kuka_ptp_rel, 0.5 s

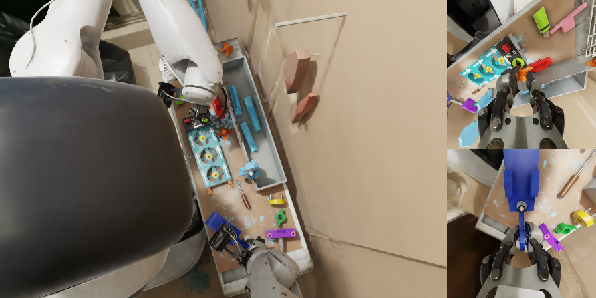R joints 30 -53 -63 -118 -53 -29 15, 255 -172 74, -13 20 -97, 79 62 2, 11. L joints -14 -29 39 -130 175 -40 55, 230 246 112, -7 4 -100, 44 90 1, 13. Camera 216 -62 1056, 5 18 -98, 97 -25 0

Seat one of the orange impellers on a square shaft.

R: PTP_REL {A1 -7.70, A2 2.27, A3 0.73, A4 3.74, A5 -0.83, A6 4.11, A7 1.10}
R: GRIP(0.0)
L: PTP_REL {A1 4.55, A2 -17.25, A3 2.05, A4 3.35, A5 -3.17, A6 -2.84, A7 -7.82}
L: GRIP(0.0)
